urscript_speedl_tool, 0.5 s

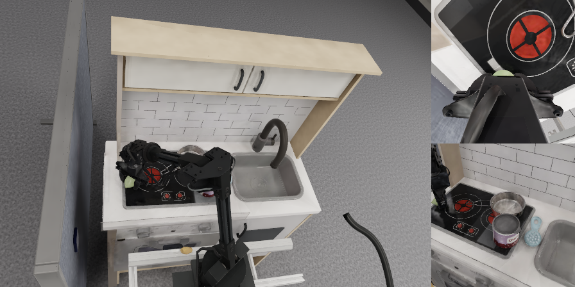R -39 828 483, -1 100 1, 91 2 -42, 31. Camera 848, 19 77 61, 97 -24 0

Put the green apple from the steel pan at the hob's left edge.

speedl(in_tool([0.000, -0.002, -0.001, 0.03, 0.00, 0.01]), a=5)
rq_move(38)
